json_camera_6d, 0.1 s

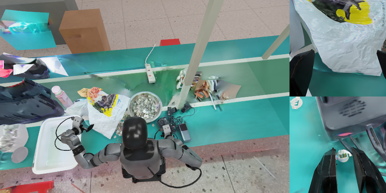R 151 270 1165, -15 -15 98, 96 -24 11, 20. L -382 176 1036, 38 -34 86, 91 32 -28, 80. Camera 1151, -2 -52 -85
{"right": {"position": [0.151, 0.270, 1.165], "rotation": [-0.220, -0.958, -0.183, 0.965, -0.242, 0.105], "gripper": 0.020}, "left": {"position": [-0.382, 0.176, 1.036], "rotation": [0.179, -0.887, -0.426, 0.907, 0.317, -0.278], "gripper": 0.080}}

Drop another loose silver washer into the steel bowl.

{"right": {"position": [0.148, 0.266, 1.146], "rotation": [-0.214, -0.959, -0.188, 0.964, -0.238, 0.116], "gripper": 0.011}, "left": {"position": [-0.382, 0.176, 1.036], "rotation": [0.179, -0.887, -0.427, 0.907, 0.317, -0.278], "gripper": 0.080}}
